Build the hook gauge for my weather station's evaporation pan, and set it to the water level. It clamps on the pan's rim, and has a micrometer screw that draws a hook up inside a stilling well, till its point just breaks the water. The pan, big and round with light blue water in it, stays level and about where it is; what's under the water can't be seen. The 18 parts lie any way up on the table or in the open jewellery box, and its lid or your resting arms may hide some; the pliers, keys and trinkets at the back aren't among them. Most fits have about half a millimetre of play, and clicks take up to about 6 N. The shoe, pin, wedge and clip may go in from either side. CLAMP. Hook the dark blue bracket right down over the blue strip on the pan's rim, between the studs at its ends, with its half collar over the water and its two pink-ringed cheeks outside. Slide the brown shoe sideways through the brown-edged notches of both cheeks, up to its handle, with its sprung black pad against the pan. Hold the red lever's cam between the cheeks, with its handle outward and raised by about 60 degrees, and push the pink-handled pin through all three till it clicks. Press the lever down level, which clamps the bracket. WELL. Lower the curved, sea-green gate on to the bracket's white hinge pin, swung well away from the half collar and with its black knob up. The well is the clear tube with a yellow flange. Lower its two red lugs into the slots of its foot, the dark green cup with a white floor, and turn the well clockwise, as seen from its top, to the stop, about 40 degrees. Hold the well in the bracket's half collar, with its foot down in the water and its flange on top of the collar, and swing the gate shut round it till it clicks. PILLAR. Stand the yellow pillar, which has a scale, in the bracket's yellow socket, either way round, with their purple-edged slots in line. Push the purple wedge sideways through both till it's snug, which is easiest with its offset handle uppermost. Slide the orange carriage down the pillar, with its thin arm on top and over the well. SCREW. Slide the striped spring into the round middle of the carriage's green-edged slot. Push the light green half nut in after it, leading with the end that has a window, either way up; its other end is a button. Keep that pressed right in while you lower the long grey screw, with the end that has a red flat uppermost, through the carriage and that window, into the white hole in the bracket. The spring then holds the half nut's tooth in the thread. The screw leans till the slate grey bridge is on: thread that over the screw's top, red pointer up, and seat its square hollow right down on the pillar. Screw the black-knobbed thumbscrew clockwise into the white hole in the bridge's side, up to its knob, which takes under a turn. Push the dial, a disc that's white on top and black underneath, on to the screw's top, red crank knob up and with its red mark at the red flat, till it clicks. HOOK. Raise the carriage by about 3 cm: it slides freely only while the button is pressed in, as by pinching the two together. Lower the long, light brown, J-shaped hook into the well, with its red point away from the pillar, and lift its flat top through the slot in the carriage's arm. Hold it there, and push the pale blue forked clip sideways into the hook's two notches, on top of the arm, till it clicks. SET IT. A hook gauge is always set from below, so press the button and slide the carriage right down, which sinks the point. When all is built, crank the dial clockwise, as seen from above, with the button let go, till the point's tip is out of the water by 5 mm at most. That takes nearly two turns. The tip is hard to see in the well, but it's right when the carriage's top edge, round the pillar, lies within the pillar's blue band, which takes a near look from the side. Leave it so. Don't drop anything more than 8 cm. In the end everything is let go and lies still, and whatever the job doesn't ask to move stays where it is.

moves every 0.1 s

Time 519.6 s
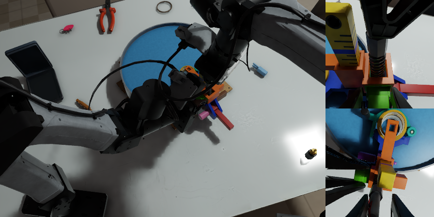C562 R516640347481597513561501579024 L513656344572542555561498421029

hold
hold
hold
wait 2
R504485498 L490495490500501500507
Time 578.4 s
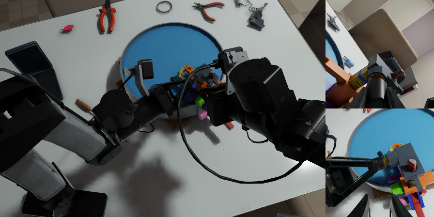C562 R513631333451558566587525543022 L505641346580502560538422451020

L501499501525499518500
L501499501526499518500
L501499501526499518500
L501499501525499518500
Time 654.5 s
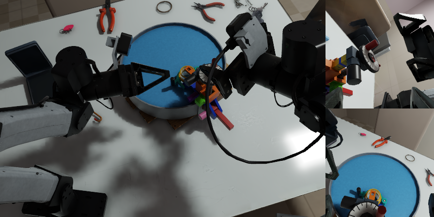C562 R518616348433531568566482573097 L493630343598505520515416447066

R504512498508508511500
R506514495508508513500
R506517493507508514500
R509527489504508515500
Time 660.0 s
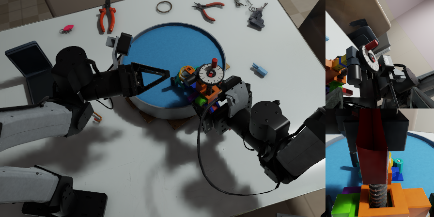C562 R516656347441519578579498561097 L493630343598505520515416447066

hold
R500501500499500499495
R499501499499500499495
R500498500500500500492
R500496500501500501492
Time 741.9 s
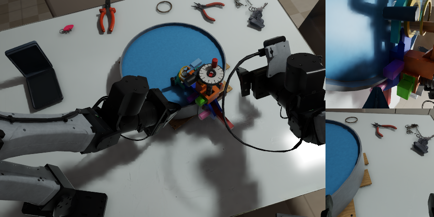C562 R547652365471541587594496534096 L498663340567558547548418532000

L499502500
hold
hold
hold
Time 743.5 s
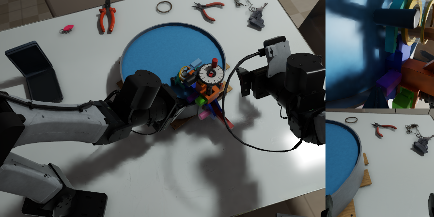C562 R547652365471541587594496534096 L503664344565560547548420535000

L507498506
L505498504
L503498503
L502498502
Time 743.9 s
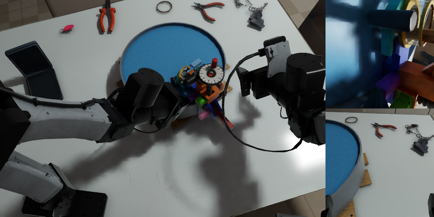C562 R547652365471541587594496534096 L504664345565560547548420535000

L502498501
L502497501
L502497502
L501497501
L501497501
L501498501
L501498501
L501498501
L501498501
L501498501
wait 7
R504487502498500500460 L493498495
R509473504497500501460 L484499490
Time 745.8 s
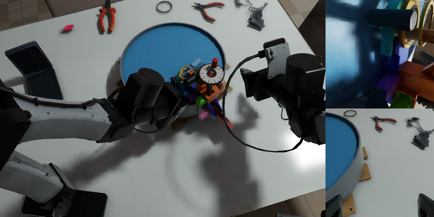C562 R548655364472547583594497534066 L504663345565559548548419534000

R511451509501500502460 L477499485
R496430512504498503471 L479500483504500502500
R483431507500496502483 L483504484507500504500
R475436502496495502500 L486504488509499506500
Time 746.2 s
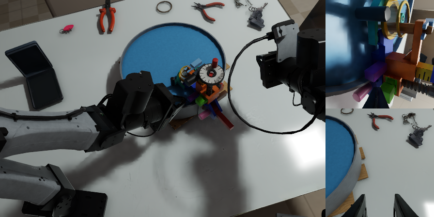C562 R550643365472556578594499534029 L501658342568552552544415528000

R478449502500496502500 L487508490507499507500
R475451496500497502500 L489508493509497508500
R473456488494497501500 L492508495511496508500
R468449485493496501500 L493507495513496509500
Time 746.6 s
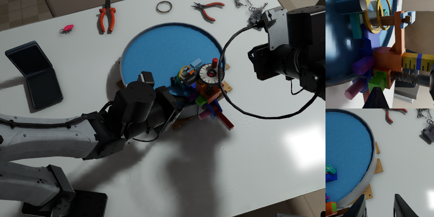C562 R542635361469566568592503539029 L503654341567545559543412518000

R469444484495497500500 L492509497514494510500
R471450480494498498500 L491513497514493511500
R473458478494498497500 L490515497513492512500
R474465478493498496500 L490514496514491513500
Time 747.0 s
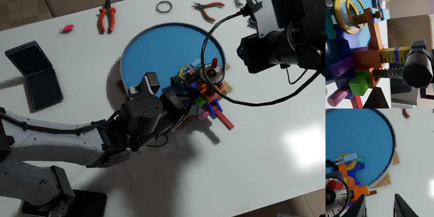C562 R533623353468576557590504544029 L507650341564534569543410505000

R474473475490498494500 L490511495515490512500
R477478480492499494500 L488513496513490512500
R477489493496500495500 L485514496512489512500
R480499502498501495500 L485514496510489512500
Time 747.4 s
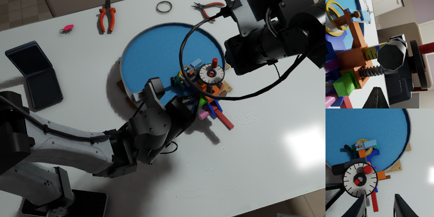C562 R526620346472584546588503547029 L509647339559523577543410494000

R482507504497501495500 L485515495509490511500
R485506503497501496500 L485514496508490511500
R487500503499500497500 L485515497506492511500
R491494502 L485514496506491510500
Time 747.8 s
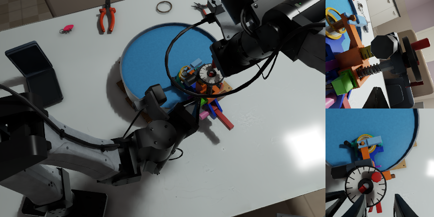C562 R522625347476588541588502548029 L509646337553517583545411490000

R494492501 L486512494507491509500
R496491500 L487513493507491510500
R496491500 L486512494507490510500
R496491500 L486511494507490510500
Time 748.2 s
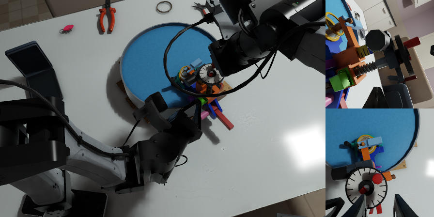C562 R521624348476588541588501548029 L509645335547510588545412487000

R495491500 L487511497505492510500
R497493500 L488511501506488509500
R499496500 L490510503507484507500
L492512502506487508500
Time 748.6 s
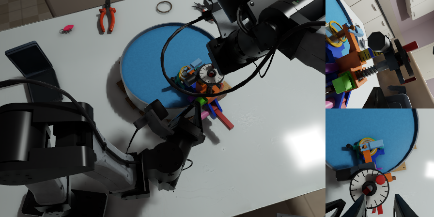C562 R520623348476587543588500547029 L508646334537504593546412486000

L491510502503491510500
L490508502502494509500
L494506501501497508500
L495506500501499507500
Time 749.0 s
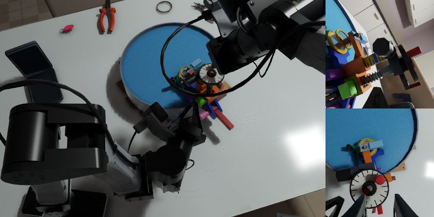C562 R520622348477587543588500547029 L506646335531503595549414487000

L496507500500499507500
L497507500500500506500
L497505500500500504500
L498503499
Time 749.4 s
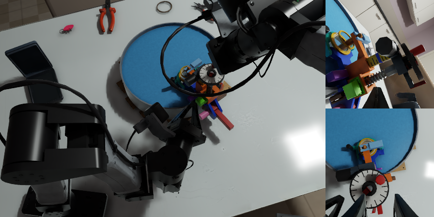C562 R520622348477587543588500547029 L506647335531504595552416487000

L498503499
L498503499
L498502500
L498502500
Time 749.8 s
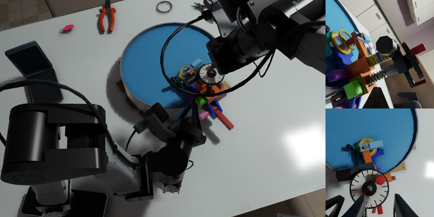C562 R520622348477587543588500547029 L506647335531505595553416487000

L498502500
hold
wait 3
R498506503
R498511506
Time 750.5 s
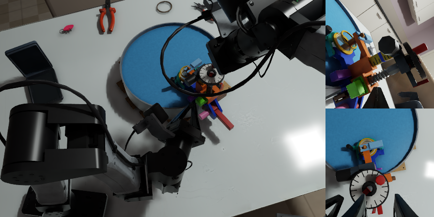C562 R520622348477587543588500547029 L505648335531505595554417487000

R497515507
R499518506
R501520503
R503519501497501498500
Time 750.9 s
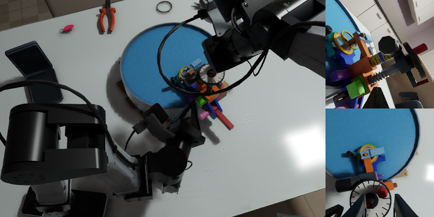C562 R518624350476586545588500547029 L505648335531505595554417487000

R503518501497501498500
R503517502
R503519503
R503520502
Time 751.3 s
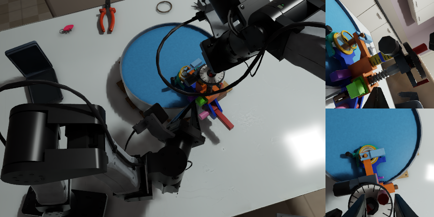C562 R518626352476586545588500547029 L505648335531505595554417487000

R503518501
R504515500
R505512499
R505512499
R504512498
